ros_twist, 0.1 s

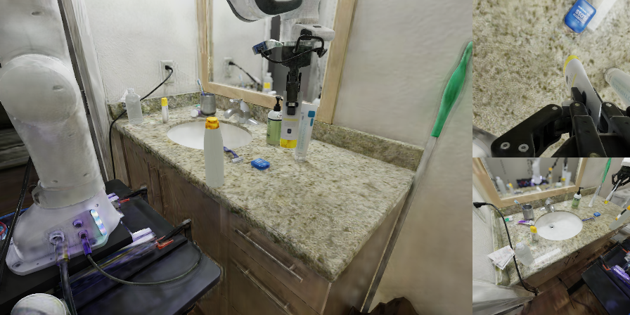R 502 -228 202, 2 -1 -100, 87 49 1, 13. Camera -85 -583 379, 65 62 -44, 70 -72 2

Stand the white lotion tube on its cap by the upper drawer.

twist: {linear: {x: -0.033, y: -0.267, z: -0.057}, angular: {x: 0.00, y: 0.00, z: 0.00}}
gripper: {position: 0.000}
